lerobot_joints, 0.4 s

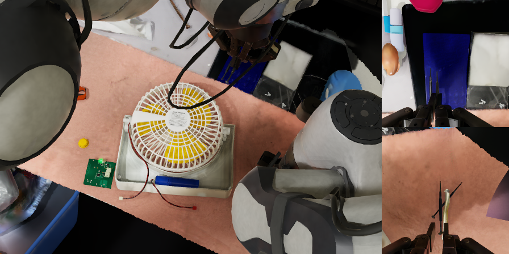R joints 48 18 -15 -144 15 160 31, 399 -75 28, -1 0 -100, -22 -98 1, 16. L joints -4 42 -19 -99 16 133 -23, 601 76 36, -8 1 -100, -13 -99 0, 4. Camera 153 48 867, 34 8 -94, 32 -95 4
{"right_j1.pos": 47.8, "right_j2.pos": 17.6, "right_j3.pos": -15.5, "right_j4.pos": -144.3, "right_j5.pos": 15.4, "right_j6.pos": 159.8, "right_j7.pos": 31.2, "right_grip.pos": 18, "left_j1.pos": -4.4, "left_j2.pos": 41.7, "left_j3.pos": -18.5, "left_j4.pos": -99.1, "left_j5.pos": 15.5, "left_j6.pos": 132.5, "left_j7.pos": -22.6, "left_grip.pos": 5}

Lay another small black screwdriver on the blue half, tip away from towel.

{"right_j1.pos": 47.9, "right_j2.pos": 17.5, "right_j3.pos": -15.5, "right_j4.pos": -144.4, "right_j5.pos": 15.3, "right_j6.pos": 160.2, "right_j7.pos": 31.3, "right_grip.pos": 18, "left_j1.pos": -5.0, "left_j2.pos": 44.5, "left_j3.pos": -17.8, "left_j4.pos": -97.2, "left_j5.pos": 16.8, "left_j6.pos": 134.9, "left_j7.pos": -22.8, "left_grip.pos": 0}
